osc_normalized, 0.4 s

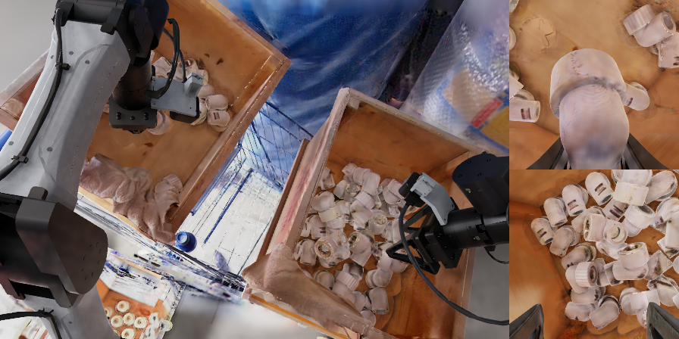R 204 -80 103, 5 56 -83, 69 -62 -37, 67. L 397 370 182, 10 23 -97, -99 -9 -12, 32. Camera 62 178 704, 42 -1 -91, -1 -100 1

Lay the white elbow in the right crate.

[0.085, -0.002, 0.168, 0.166, -0.201, 0.109, -0.38, -0.072, -0.273, 0.133, -0.238, -0.054, -0.070, 0.56]
